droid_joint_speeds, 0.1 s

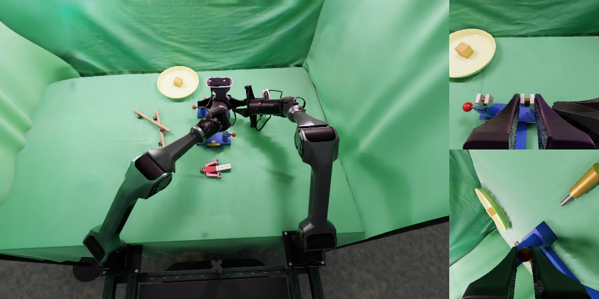R joints 0 133 -91 82 51 1, 520 -111 64, 37 78 -50, -64 -17 -75, 16. L joints -45 138 -122 52 47 -73, 518 -48 125, 79 0 -61, -1 -100 -1, 19. Camera -89 -36 883, 45 -2 -89, -3 -100 1

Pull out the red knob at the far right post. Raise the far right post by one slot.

[0.00, 0.00, 0.00, 0.00, 0.00, 0.00, 0.94, 0.00, 0.00, -0.01, -0.01, 0.00, 0.01, 0.94]
